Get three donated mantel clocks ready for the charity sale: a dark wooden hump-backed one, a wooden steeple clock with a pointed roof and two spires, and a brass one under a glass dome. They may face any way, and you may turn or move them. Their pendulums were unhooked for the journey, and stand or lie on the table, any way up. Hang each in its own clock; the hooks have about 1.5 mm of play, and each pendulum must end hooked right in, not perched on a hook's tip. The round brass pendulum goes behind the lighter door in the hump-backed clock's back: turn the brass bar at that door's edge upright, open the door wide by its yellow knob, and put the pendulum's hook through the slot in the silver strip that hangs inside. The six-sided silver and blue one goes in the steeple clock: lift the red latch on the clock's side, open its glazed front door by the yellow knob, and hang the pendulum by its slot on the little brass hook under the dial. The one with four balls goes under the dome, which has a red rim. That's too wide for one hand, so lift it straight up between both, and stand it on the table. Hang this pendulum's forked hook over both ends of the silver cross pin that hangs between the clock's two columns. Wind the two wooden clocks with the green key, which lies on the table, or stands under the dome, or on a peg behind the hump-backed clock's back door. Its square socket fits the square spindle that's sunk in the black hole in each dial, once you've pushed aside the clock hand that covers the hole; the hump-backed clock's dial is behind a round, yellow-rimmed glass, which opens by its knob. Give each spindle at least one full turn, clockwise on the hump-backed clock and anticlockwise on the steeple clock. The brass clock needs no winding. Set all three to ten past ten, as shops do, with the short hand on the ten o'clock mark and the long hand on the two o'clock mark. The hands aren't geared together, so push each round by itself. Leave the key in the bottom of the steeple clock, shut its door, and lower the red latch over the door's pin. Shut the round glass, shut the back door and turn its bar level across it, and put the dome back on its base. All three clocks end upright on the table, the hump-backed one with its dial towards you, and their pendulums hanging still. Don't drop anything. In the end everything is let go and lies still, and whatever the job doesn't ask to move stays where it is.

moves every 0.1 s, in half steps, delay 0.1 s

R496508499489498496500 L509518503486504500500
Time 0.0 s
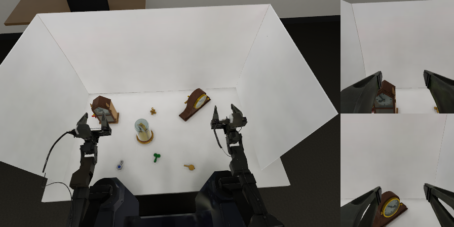C558 R556672374491498600599491509067 L413673362494490599600505507067

R489516498478496491500 L517536505472506501500
R483526493463492486500 L527548502455510499500
R476530490452488481500 L534554497443514497500
R475540482444486481500 L534554486437516498500
R475544472439486486500 L535552476435518496500
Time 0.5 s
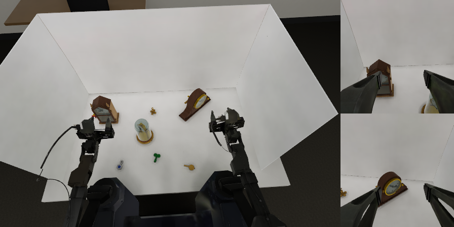C558 R552681372487526596597486518067 L417685361499521598600506500067

R475544459436488492500 L532544462435516496500
R477540447434490494500 L527540451435516498500
R479528431435492500500 L519534440434518505500
R481516418436496506500 L513532431435518509500
R487502443461498506500 L505516455459510507500
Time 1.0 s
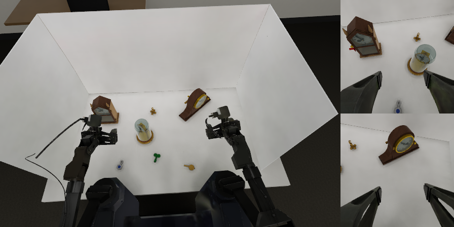C558 R547694361482571569595493532067 L423696349511567573599502484067

R494490475485500505500 L501500482483504505500
R497486496 L500490498
R499484504 L502490502
R499484504 L503488504
R499484504 L503488504
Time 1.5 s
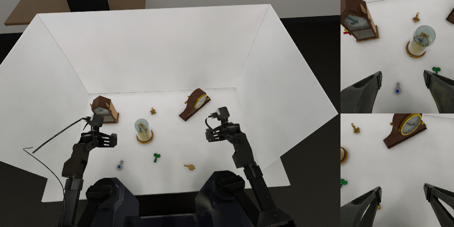C558 R546696356481579558595499532067 L423697344511577563598502481067

R501488504 L503492504
R500494502 L500496502
R500496502
hold
hold
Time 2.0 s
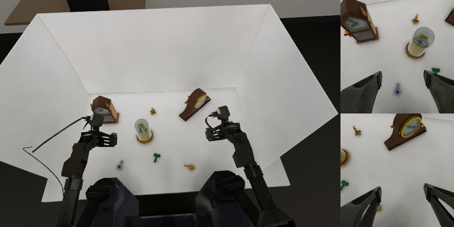C558 R546694356480578559595500532067 L423696344511576564598502481067

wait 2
R479494518498486498500 L511520516503510506500
R455492536496472499500 L523542531506518513500
R422498557492452499500 L539576542512530522500
R398502571490438500500 L548598547517536532500
R384516573486432502493 L541606542522540537500
R382524570485430505493 L532606535524544539500
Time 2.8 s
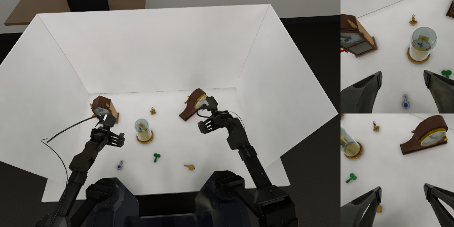C558 R532694366465581546580500560066 L429708353511572568592519465067

R380538562481432509491 L514600524524542537490
R381544556482432513494 L501596516524540533490
R382552546483432519491 L493588505521534527488
R421530523488456514494 L488558498510518515493
R460510504493482509500 L489530492503506506500
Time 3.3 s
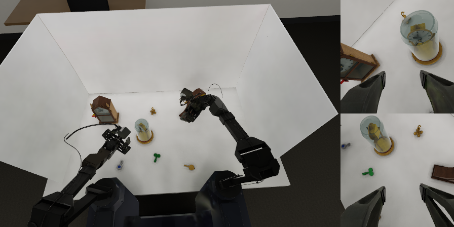C558 R507704378444582512540514591052 L430728360516563576570547446053

R485492494499494504500 L494514491
R491490493 L494510491
R493492493 L493508493
R495492493 L492508491
R495492493 L495504495
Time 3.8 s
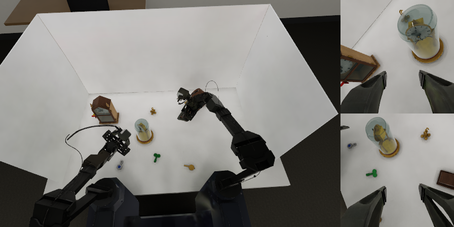C558 R505705379442581507536517592050 L430730359517562576568549445051

R497494494 L497502496
R497494496
R499494496
R502496498
R500498500
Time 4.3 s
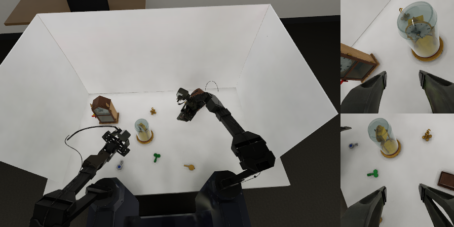C558 R504705378441581507535517592050 L429731359516563576568549445051

hold
hold
hold
R482516503497488505490 L495510507501498494489
R465532508491474508490 L489520510502494486489
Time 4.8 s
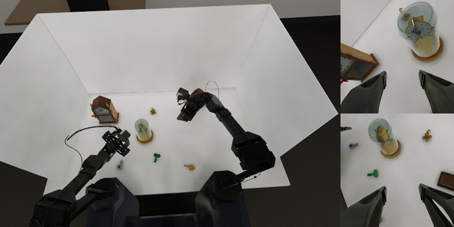C558 R504704378441580507533517593048 L429731359516562576569548446049

R438556516484456517494 L495532521500500476493
R420568521484446525500 L503538528499508468500
R411574525485444533500 L517540532498522464500
R407572527488444538500 L530534534498532460500
R407572527493448546500 L534524535501538457500
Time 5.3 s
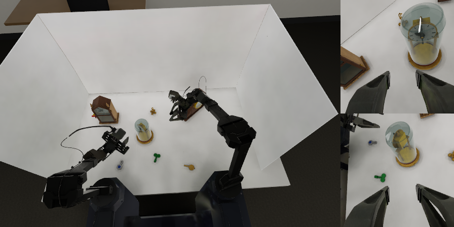C558 R490716381431569477495527596041 L430738364532557575577531444040

R409570529498450551500 L534520533503540455500
R415572528503456554500 L530514523505540457500
R417572526505458558500 L527510518507538456500
R426570520509464557500 L520506511509536458500
R433566513511470557500 L513502506514536459500
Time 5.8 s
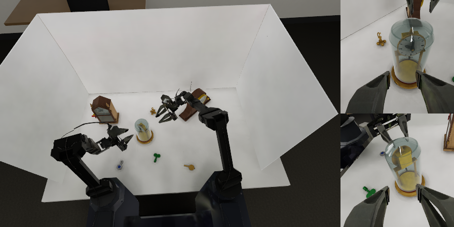C558 R472732386422540451452513587041 L437743370569539562564507424040

R459540507508482535500 L507500505510524476500
R482514501503492516500 L502498502507512491500
R496496503 L502498500504504499500
R500494502 L502496502
L500496502
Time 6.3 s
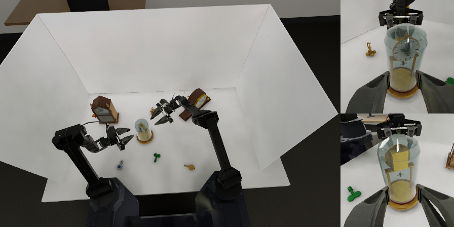C558 R467739386421526444442499582041 L439744370581525553555501416040

R500496500
R500496500 L500496502
hold
L498496502
L500496502
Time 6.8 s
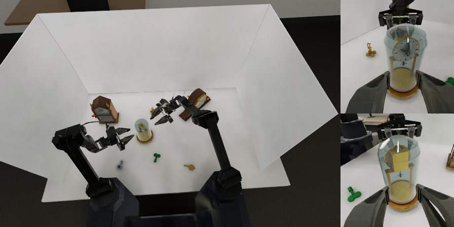C558 R467739386421526444442499581041 L439744371581525553555502416040

hold
R493498495 L507498503
R484496490 L515498504
R487496492 L514500502
R484496486 L518500499
R486496488 L516502499
R486496488 L516500499
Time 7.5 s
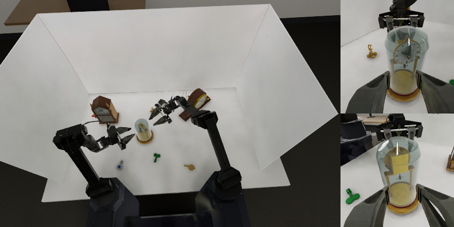C558 R464739385421526444442499581041 L440743372580525554556503417040

R488494486 L518502499
R486492486 L518502499
R486490486 L520502497
R491488491 L513502496
R495488493 L509502494
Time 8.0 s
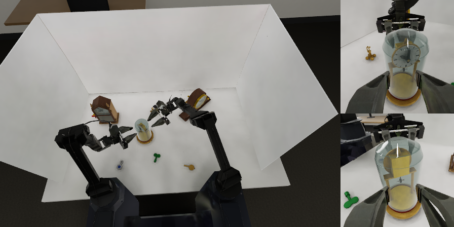C558 R462740383421526444442499581041 L443743373580525554555503417040

R497486496 L505502495
R500486498 L505502495
R500486498 L507502493
R499486496 L507502493
R500490498 L505502495
R500494498 L501502496
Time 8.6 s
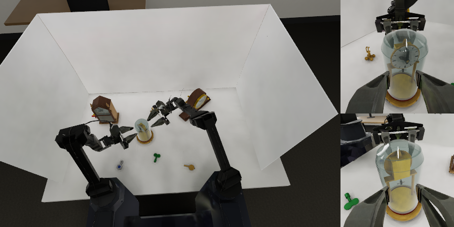C558 R461739383421526444442499581041 L443743372580525554555503417040

hold
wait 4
R496500499 L502500502
hold
hold
hold
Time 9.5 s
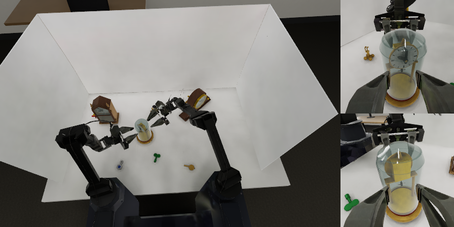C558 R461738382421526444442499581041 L444743372581525554555503416040

R489498494 L512500510
R489500492 L514500512
R488500490 L514500510
R488500488 L509500509
R486500488 L509500507
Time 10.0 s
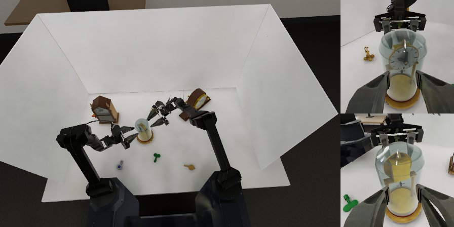C558 R461738383421526445443499582041 L445743373580525554555503417040

R486500488 L507500505
R486474488 L505476503
R486450486 L505450503
R486430486 L505430503
R486424486 L504426501
R487424484 L506426501
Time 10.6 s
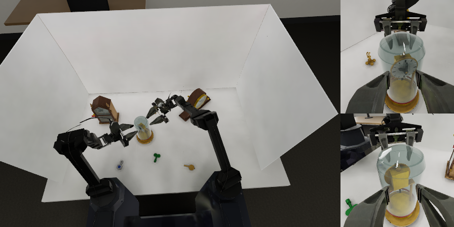C558 R460731383420526446443498582041 L445735373580526554556502417040

R485426482 L504426501
R485424482 L506426501
R485424482 L507426505
R483422484 L505424507
R481422485 L507424507
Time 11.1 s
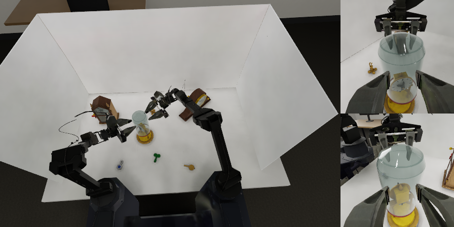C558 R460716383420526446444499583041 L445720373580526555556501417040

R479420485 L506420509
R479418485 L506420509
R485420482 L511422506504504501500
R491420481 L517424503
R514442475 L540446498
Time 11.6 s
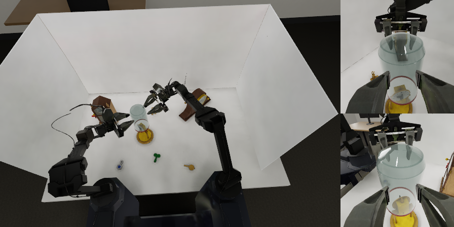C558 R461701383420526446444500583041 L445705373580526555556501417040

R534462470 L562464494
R547482466 L575482490
R550494461 L579490485
R550498459498494500500 L578494483
R548498460496494501500 L578496483
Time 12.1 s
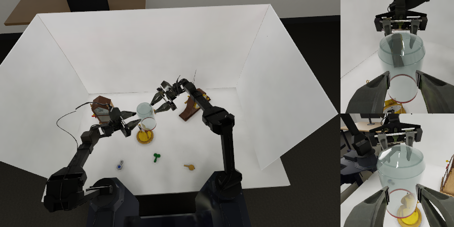C558 R473695380420527447444498583041 L457699370580526555556504417040

R548498460496494501500 L578498481
R548498460498494500500 L576498482
R548498460498494500500 L578496481
R550498461498494500500 L576498484
R545512462496492501500 L572506484
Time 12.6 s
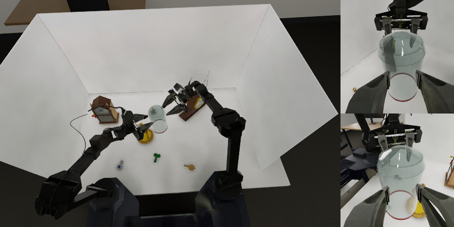C558 R488694375419527447445498583041 L472700366580526555556504417040

R541522465496492501500 L568516485
R520546472496492501500 L547540490
R503562479496494501500 L528558497
R489574484496494501500 L514568502
R488586488492494499500 L509568505
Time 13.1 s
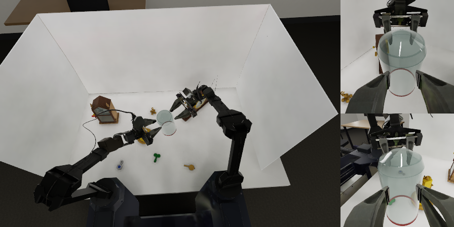C558 R496699372419527447444495583041 L481707362580526554555505417040

R486590488491494497500 L509568505
R488594490491494497500 L509568505
R486592488491494497500 L509570505
R486594486491496497500 L511568504
R485592484491496497500 L511568504
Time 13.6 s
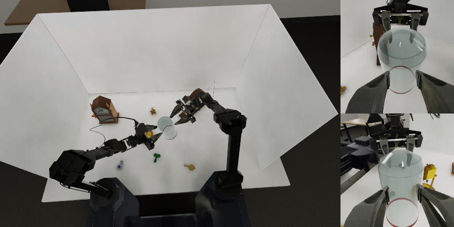C558 R496714372420527447444495583041 L481723362580527554555504417040

R487590484492496499500 L511566504
R489590484491494497500 L511564502
R487582484491494497500 L511556502
R489568484491494497500 L510542500
R489560484492494499500 L511532502
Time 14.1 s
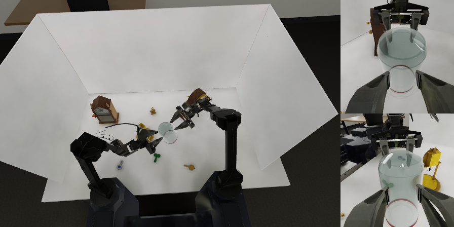C558 R496729372419527447444496583041 L481738362580527554555503417040

R487552484494496499500 L511526502
R488544486494496499500 L511520502
R488538486494496499500 L511514504
R488534486494496499500 L513512506
R488534486494496499500 L515510508
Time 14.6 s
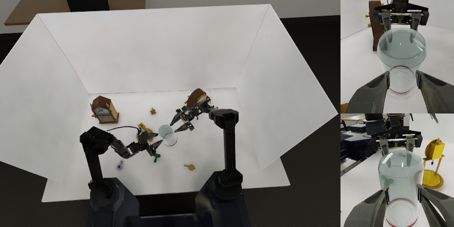C558 R496735372419526447444496583041 L481744362580528554555502417040

R487536484494496499500 L513512508
R487536484492494499500 L513510506505502495500
R487538484494494499500 L513512506
R485534482493494497500 L513512504
R487532480493492497500 L513506504
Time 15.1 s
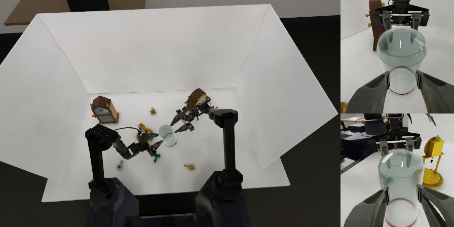C558 R496737372419525448445496583041 L481746363580525555556503417040

R485532480493492495500 L512504502
R487532480493492495500 L512504500
R487530480493492495500 L511502502
R489530480495492497500 L512504500
R487530480493494497500 L512502500
R487530480493492495500 L510502500
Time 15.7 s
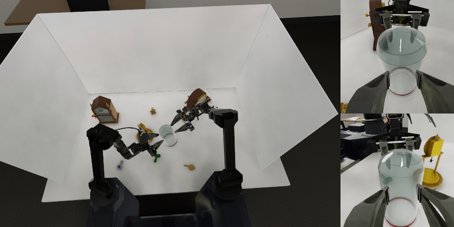C558 R497737373419525448445495583041 L481747363580525555556503417040

R486530478493492495500 L510502500
R485528480493492497500 L510502500
R484530478493494497500 L508502499
R486528478493492497500 L508502501
R486528478493492495500 L508502499
R484528478493494495500 L508502499
R485528480493494497500 L508502501
R495526485493492497500 L499498494
R502522488493492497500 L490496487
R509522492493494495500 L485494484
R506518497493496497500 L486494490
R510516500493496497500 L481494495
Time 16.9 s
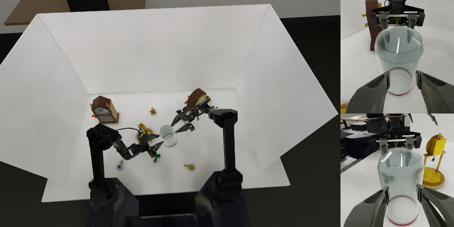C558 R497738372420526446443496582041 L482747361581525553554503416040

R515514504493498497500 L479492495
R517514505493498497500 L477490496
R521516507493500497500 L477492496
R522514509493500497500 L477492496
R515514506494502499500 L483494497
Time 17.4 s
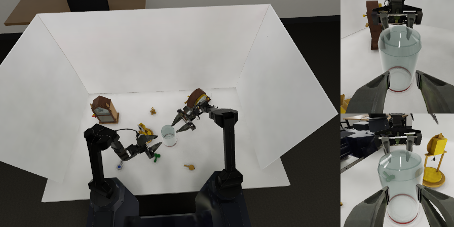C558 R499737373421526444442496581041 L479746359581525553554503416040

R511516502494500499500 L486494500
R508518501493500497500 L490496502
R506518501493500497500 L490498502
R506516501493500497500 L490498502
R506518501494500499500 L492498503
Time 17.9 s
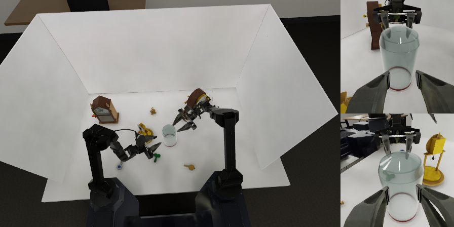C558 R500737374421526445442496581041 L478745359581525553554503416040

R506514499 L492498503
R504508499 L496498501
hold
hold
hold
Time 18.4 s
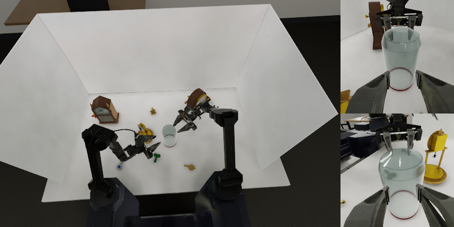C558 R501739373421525444442498581041 L477745359581524553555503416040

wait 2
L491476506494500489500
L484450511488500476500
L460426513491506471495
L446416503496514474495
L445460499518518501487
L456510493537522526490
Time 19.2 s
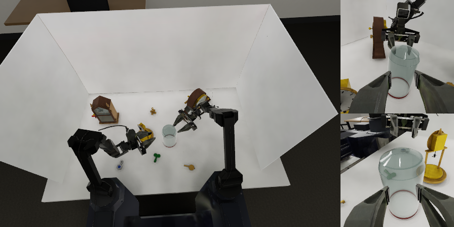C558 R501739373421525444442498581041 L470733360586514549551492414033

L469556495547518537485
L466580505549508537490
L451574524531486513493
L439560538511470492500
L430534546496460474500
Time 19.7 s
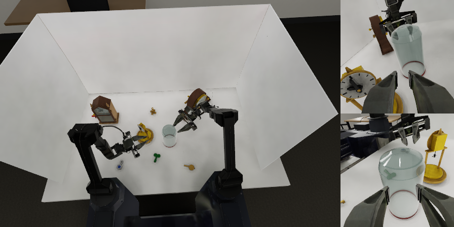C558 R501739373421525444442498581041 L460744361585516550545529415015

L430518544488458465500
L429502538485458460500
L427496534483460456500
L453498522489474471500
L477502510494488487500
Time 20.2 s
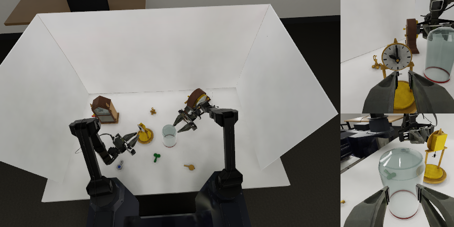C558 R501739373421525444442498581041 L446745370568501573573508432015

L496506503497498494500
L500508500
L500506500
L500506500
L500506500
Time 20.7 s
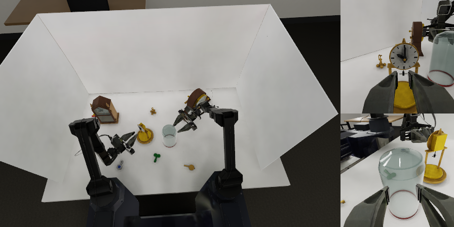C558 R501739373421525444442498581041 L445745370566499575575504434015

hold
hold
hold
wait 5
L504482501
L511464502498498500500
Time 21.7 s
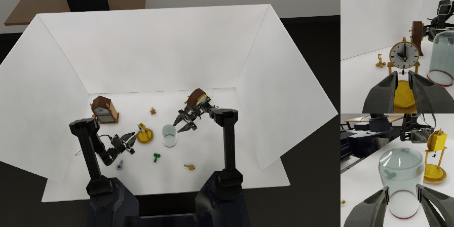C558 R501739373421525444442498581041 L445745370566500575575503434015

L515452504
L522448498500498502500
L525466504
L524482510
L522494511
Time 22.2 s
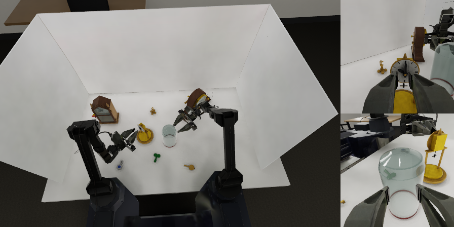C558 R501739373421525444442498581041 L447738372564500577577502436015

L518494511
L516492514
L512492512
L514492512
L516492514
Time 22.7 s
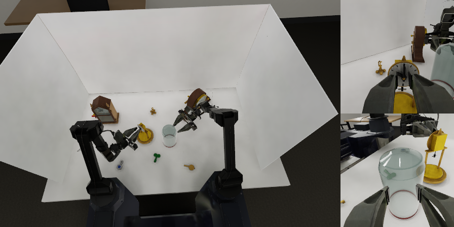C558 R501739373421525444442498581041 L449738374563501577577501437015

L514492512
L511490506
L509490505
L507492503
L507492503
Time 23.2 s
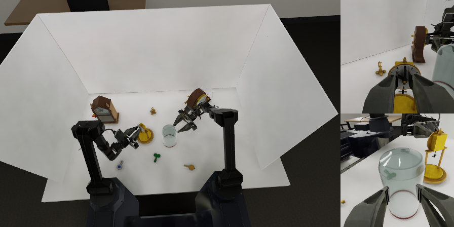C558 R501739373421525444442498581041 L450738376563501577577501437015

L506490501
L506494501
L504496501
hold
hold
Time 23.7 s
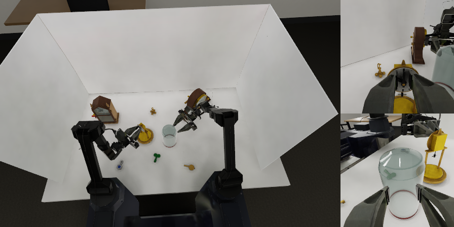C558 R501739373421525444442498581041 L451737376564501577577502436015

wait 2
L504500497515500516493
L509500494527500532493
L513500492537500543500
L513504490540500546500
L510506488540500548500
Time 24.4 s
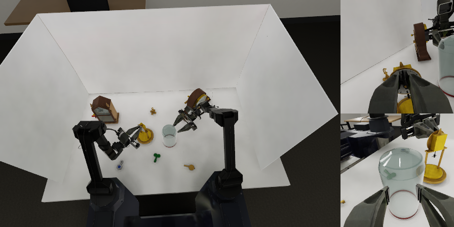C558 R501739373421525444442498581041 L452736377564499577574530439007

L510510486539500550500
L508514487539500550500
L508518487539500550500
L508520489539500550500
L508522489536500549500
